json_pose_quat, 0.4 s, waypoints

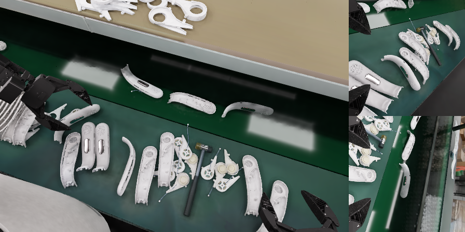R 270 -445 215, 76 30 -58, 36 -93 0, 92. L 290 142 177, -5 -66 -75, -88 39 -29, 92. Camera 146 -204 759, 38 13 -91, 33 -95 0
{"right": {"position": [0.270, -0.445, 0.215], "rotation": [0.086, -0.874, -0.164, -0.449], "gripper": 0.092}, "left": {"position": [0.290, 0.142, 0.177], "rotation": [0.202, 0.468, -0.809, 0.294], "gripper": 0.092}}

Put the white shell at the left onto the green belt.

{"left": {"position": [0.203, 0.156, 0.111], "rotation": [0.232, 0.291, -0.918, 0.138]}}
